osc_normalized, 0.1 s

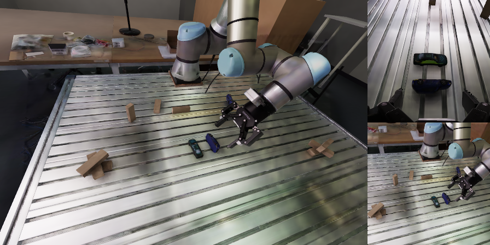R 444 -10 44, 2 -63 -78, -100 -4 1, 88. Camera 688 -270 415, -64 29 -72, 29 95 12

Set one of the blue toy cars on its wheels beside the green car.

[0.000, 0.001, 0.004, -0.046, 0.002, -0.002, -1.00]
